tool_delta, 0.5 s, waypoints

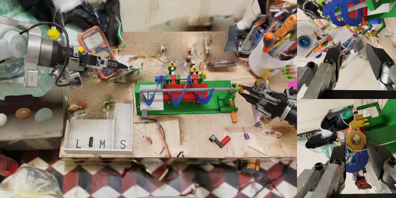R 292 714 379, -79 16 60, 1 97 -26, 28. L -81 613 402, 87 49 12, -47 72 50, 35. Camera 844, -1 90 44, 100 1 0

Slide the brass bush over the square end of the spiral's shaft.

R495499507499500500472 L500500500500500500501
